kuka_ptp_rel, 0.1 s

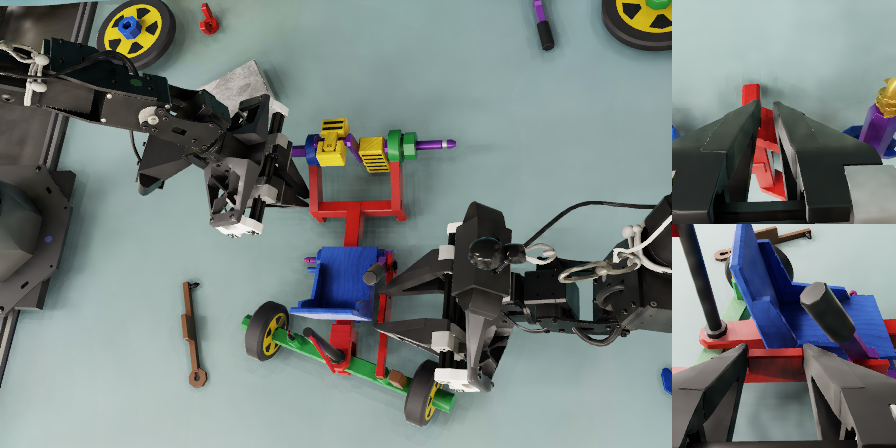R joints 24 16 59 26 -60 -3, -91 -67 77, 0 96 -27, 100 -2 -8, 29. L joints 10 10 33 -24 25 -146, 46 56 42, -7 -40 -92, 100 -7 -5, 6. Camera -244 -205 707, 34 29 -89, 10 -96 -27

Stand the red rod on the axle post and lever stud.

R: GRIP(16.6)
L: GRIP(5.5)
